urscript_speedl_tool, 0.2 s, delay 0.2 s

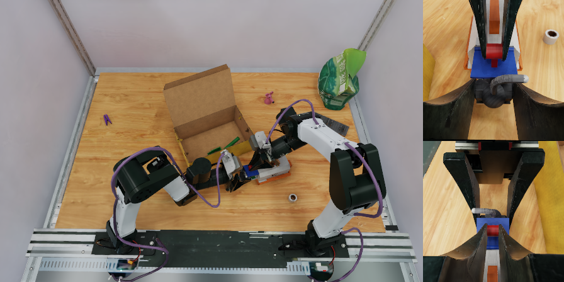R 124 852 392, -83 48 -26, -30 0 95, 16. L 110 903 387, 95 13 29, 29 -1 -96, 43. Camera 956, -1 87 50, 100 1 0

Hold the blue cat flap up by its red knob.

speedl(in_tool([0.000, 0.000, 0.000, 0.00, 0.00, 0.00]), a=5) # right
rq_move(220) # right
speedl(in_tool([0.000, 0.000, 0.000, 0.00, -0.02, -0.01]), a=5) # left
rq_move(255) # left
